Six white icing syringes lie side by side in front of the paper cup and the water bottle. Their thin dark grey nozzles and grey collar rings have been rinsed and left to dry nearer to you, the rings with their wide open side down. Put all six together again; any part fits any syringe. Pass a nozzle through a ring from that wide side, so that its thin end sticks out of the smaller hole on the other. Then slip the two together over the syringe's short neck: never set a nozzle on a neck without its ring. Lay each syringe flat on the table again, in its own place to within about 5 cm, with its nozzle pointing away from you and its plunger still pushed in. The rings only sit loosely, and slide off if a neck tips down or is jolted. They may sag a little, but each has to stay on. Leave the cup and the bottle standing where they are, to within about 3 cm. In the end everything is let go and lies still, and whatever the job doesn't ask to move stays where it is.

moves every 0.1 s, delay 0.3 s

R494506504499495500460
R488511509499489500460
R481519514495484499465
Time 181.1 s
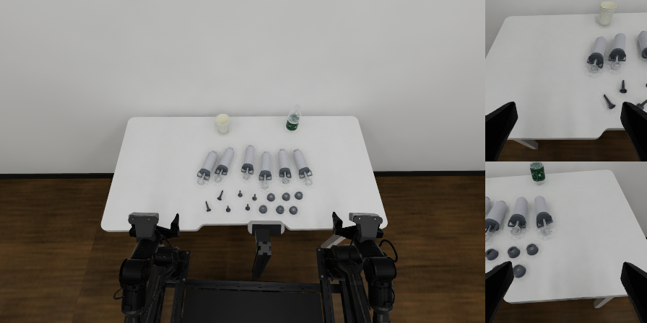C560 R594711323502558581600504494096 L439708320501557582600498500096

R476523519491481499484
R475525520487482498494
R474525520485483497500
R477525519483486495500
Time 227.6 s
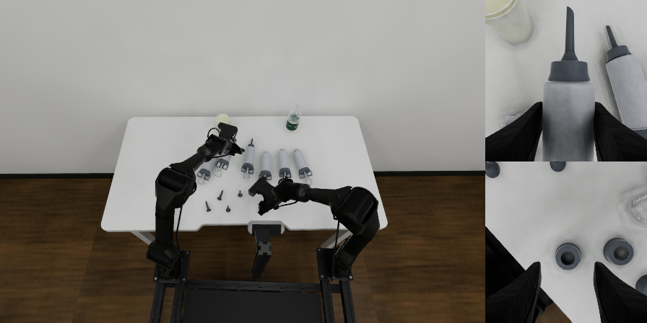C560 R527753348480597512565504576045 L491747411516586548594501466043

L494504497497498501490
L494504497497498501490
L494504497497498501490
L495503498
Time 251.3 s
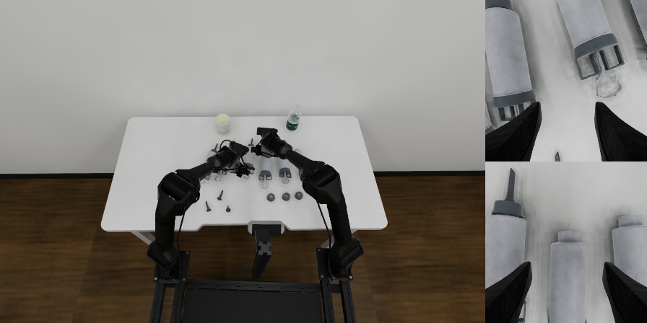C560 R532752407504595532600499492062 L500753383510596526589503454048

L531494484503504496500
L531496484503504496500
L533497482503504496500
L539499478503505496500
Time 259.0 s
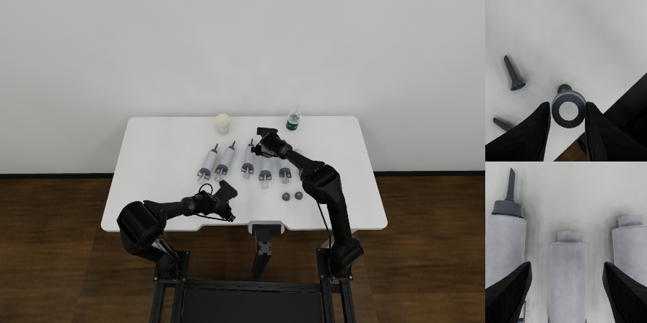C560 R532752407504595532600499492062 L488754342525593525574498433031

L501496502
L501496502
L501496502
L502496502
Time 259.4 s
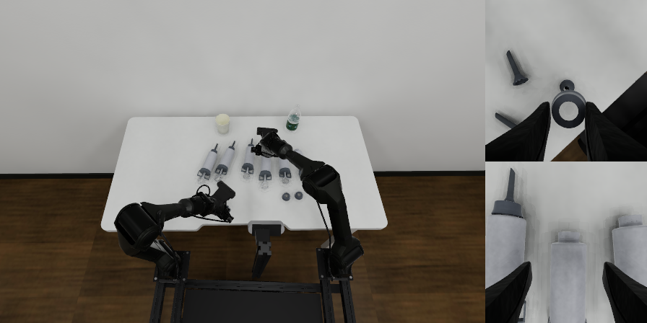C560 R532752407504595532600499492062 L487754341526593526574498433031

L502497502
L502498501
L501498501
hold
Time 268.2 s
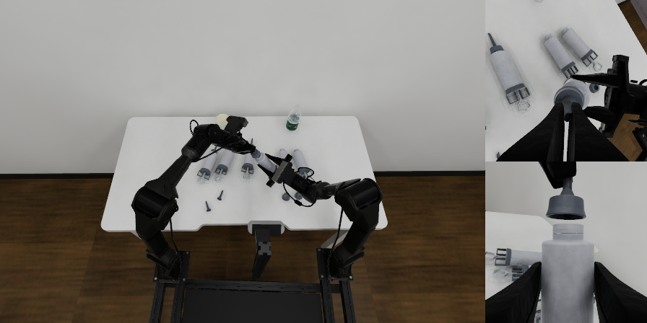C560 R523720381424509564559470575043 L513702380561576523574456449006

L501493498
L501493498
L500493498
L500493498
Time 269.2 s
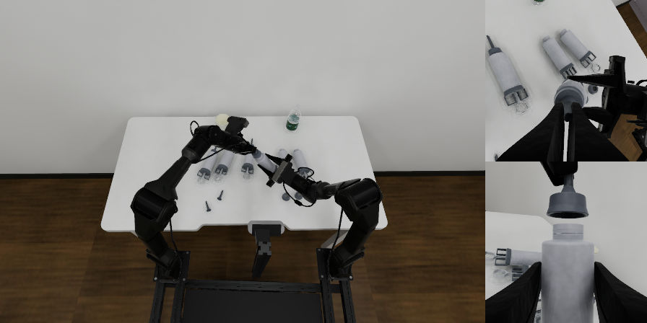C560 R523720381424509564559470575043 L514701379561575524573456448006

hold
L502502499
L504504499
L505506499
L504507499
L503508500
L503508500
L503508501
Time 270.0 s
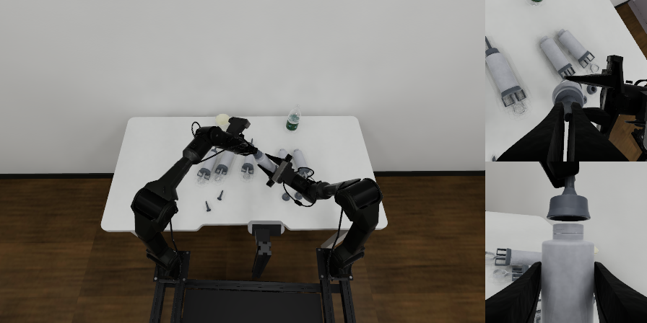C560 R523720381424509564559470575043 L516702379562575524573456447006

L504508501
L504510501
L504511501
L503511501
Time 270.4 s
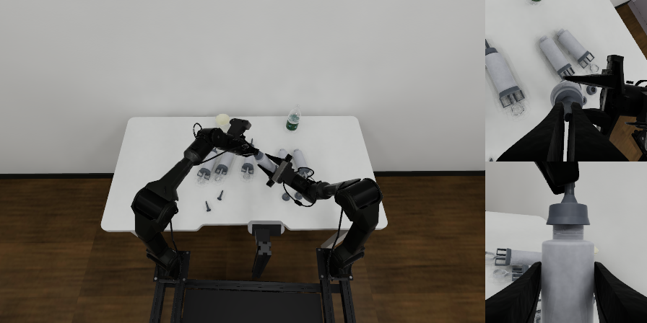C560 R523720381424509564559470575043 L516703378562574524573456447006

L501509501
L501509501
L501508501
L501508501
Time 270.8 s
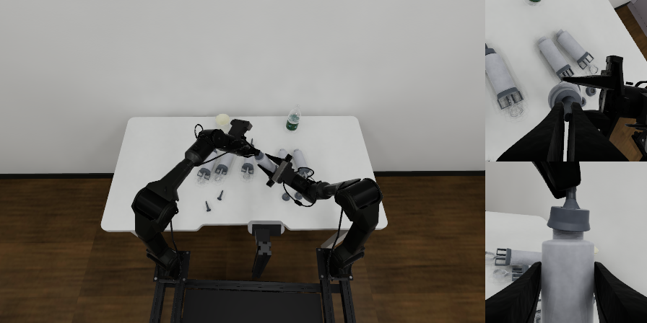C560 R523720381424509564559470575043 L517703378562574525573456447006

L500507501
L500505501
L500502500
hold
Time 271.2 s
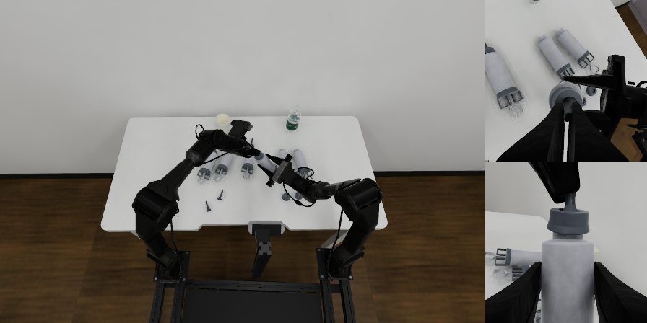C560 R523720381424509564559470575043 L517705378562575524573456448006

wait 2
L497500502
L495501503
L494501503
L494502503
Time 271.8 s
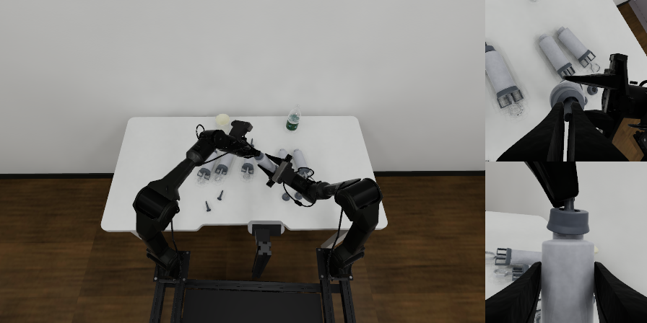C560 R524720381424510564559470575043 L517705378562575524573456448006

L495502503
L496501502
L499500500
L502499498
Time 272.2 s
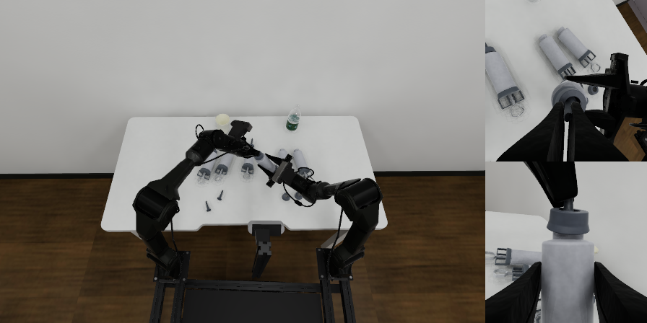C560 R524720381424510564559470575043 L517705379562575524573456447006

L502499498
hold
L501499499
hold
hold
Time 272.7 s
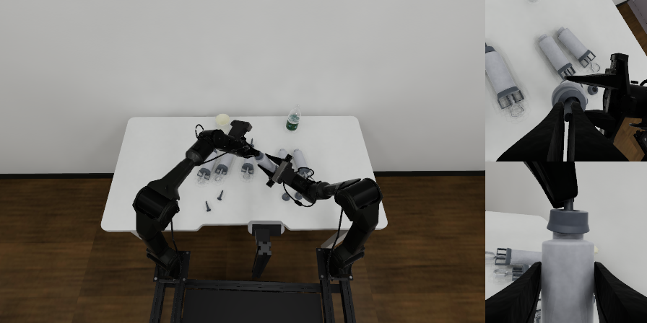C560 R524720381424510564559470575043 L517705379562575524573456447006

hold
hold
L498500501
L495500502
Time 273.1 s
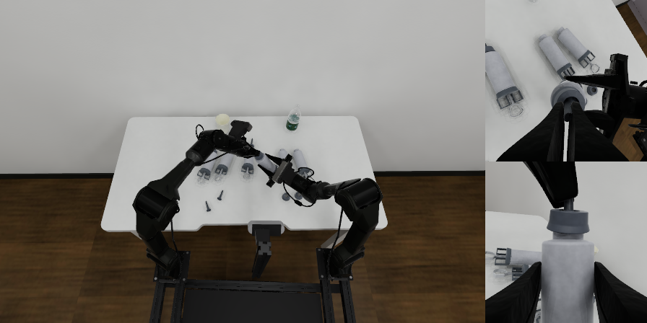C560 R524720381424510564559470575043 L517705379562575524573456448006

L494500502
L493501503
L494501502
L495501501
L499500499
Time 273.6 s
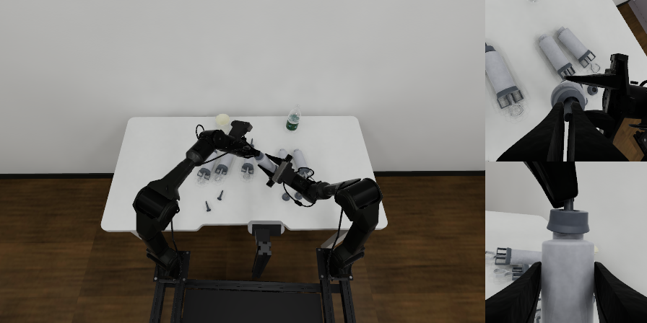C560 R524720381424510564559470575043 L517706379562575524573456447006

L502499498
L502499498
L501499499
L502499498
L502499498
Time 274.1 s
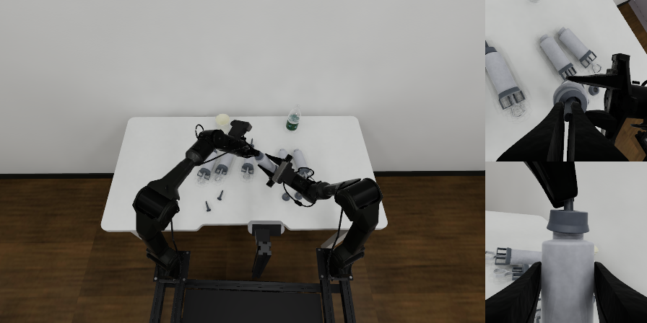C560 R524720381424510564559470575043 L517706379562575524573456447006

hold
hold
hold
L498499501
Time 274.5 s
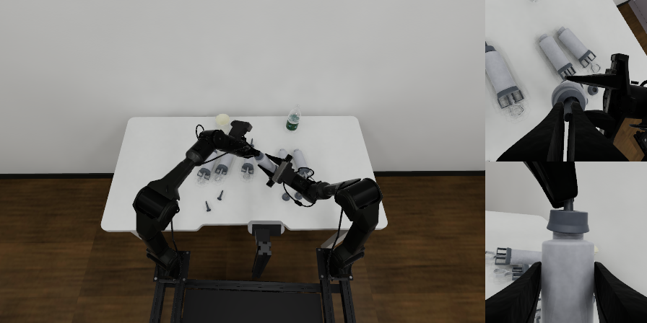C560 R524720381424510564559470575043 L517706379562575524573456448006

L496500502
L495500503
L494501504
L495501503
L496501502
L500500499
L503499497
L503499497
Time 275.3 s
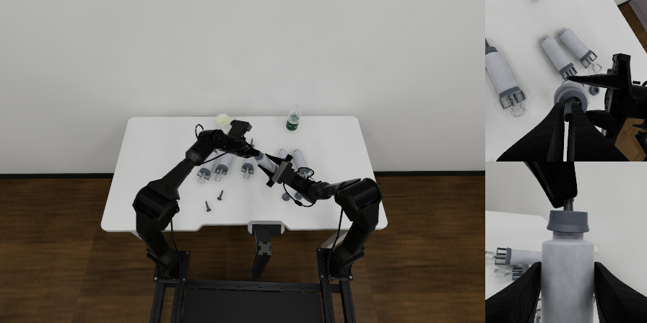C560 R524720381424510564559470575043 L516706379562575524573457447006

L502499498
L502499498
L502499499
hold
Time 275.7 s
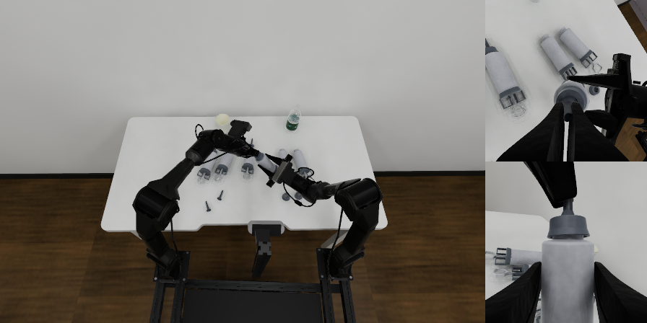C560 R524720381424510564559470575043 L517706379562575524573457447006

hold
hold
L501499499500501500525
L500499500500501500525
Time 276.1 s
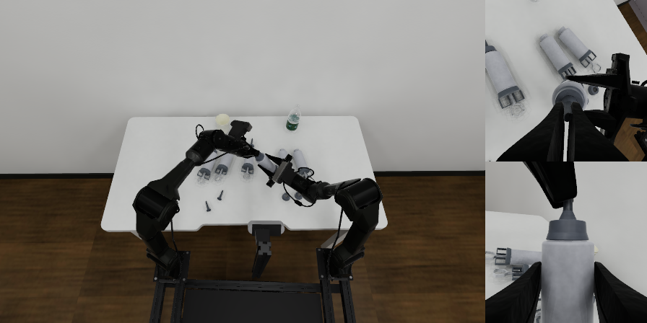C560 R524720381424510564559470575043 L517706379562575524573456448006

L494497494500500501518
L487494488
L477500482498499503509
L469505479497497505509
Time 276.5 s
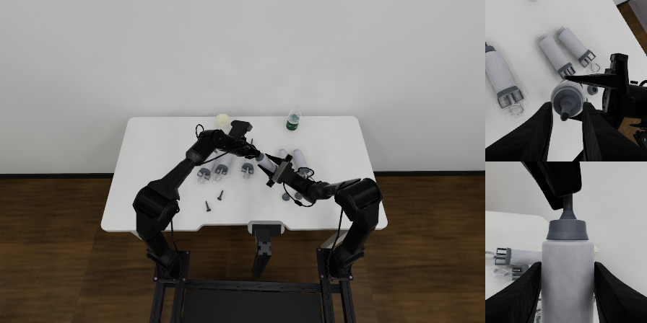C560 R524720381424510564559470575043 L517705378562575523573456447029

R501501504495502499490 L467519484494495509505
R502503508490503498490 L468530490493494512500
R503506512483506497490 L470537493492493514500
R505508514479508497490 L471540494491493514500
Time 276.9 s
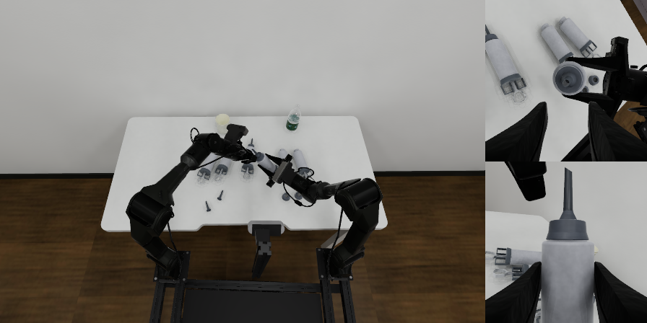C560 R524720381424510564559470575043 L510706372558578522575458450037

R506511515477509496490 L472541495491494514500
R505513514476510496490 L473543495490494514500
R503510508483507497490 L480532496493496511500
R503511507484508497490 L480533496492496511500
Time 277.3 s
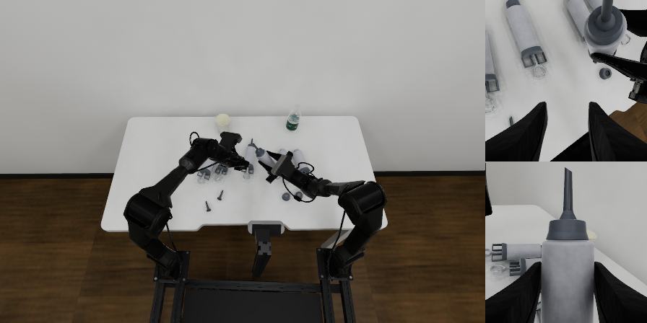C560 R525721386430524567565482574043 L502717370545588518584466458037

R504511509483509497490 L479536496492496512500
R503508507487507497490 L483529496493496509500
R504510508485509497490 L481533495492496510500
R503512508484510496490 L479536495492496512500
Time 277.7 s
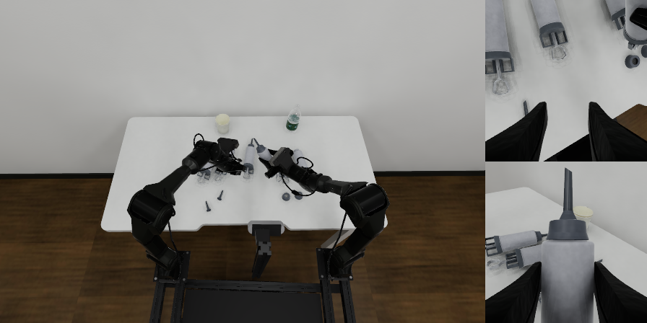C560 R526724390437539567571494570043 L497727369533593513589473464037

R503510506487508497490 L482529496493497510500
R504514507486510496490 L481533495492497511500
R505519508484512495490 L480536494491497512500
R504517506487510495490 L483529495493498510500
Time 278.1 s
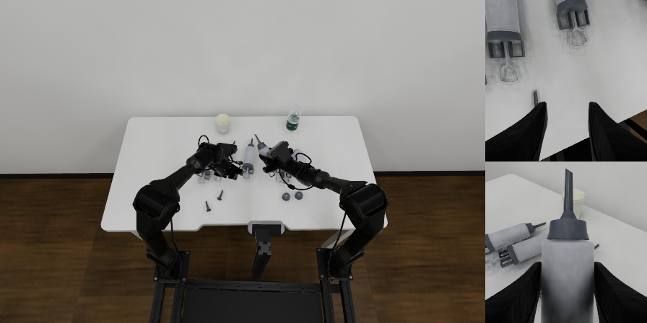C560 R527725393445550567578502562043 L492737368522597507593481468037

R505518506486512495490 L481532494493498511500
R505520507484513495490 L480535494492497512500
R506522509482517495490 L480534494492497511500
R507524509482519494490 L482531494493498510500
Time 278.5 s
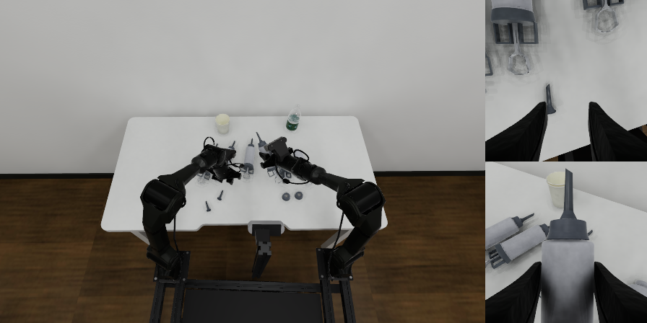C560 R528729396454560565584506554043 L488746368513599501595488471037

R507525509483520493490 L487519495495499506500
R508525509484520492490 L491510496497499504500
R508525509485521492490 L493504497
R509525508486520492490 L494503497
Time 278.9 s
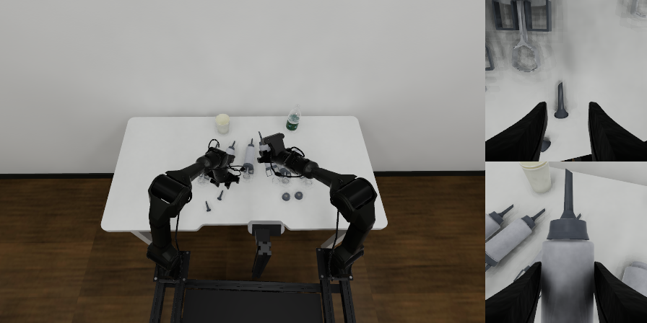C560 R529734400469573561593510535043 L485755367503600495596496474037

R508519504490515494490 L494503497
R508517502492513494490 L495503497
R507515502493512494490 L495503497
R506514502494512494490 L496502497
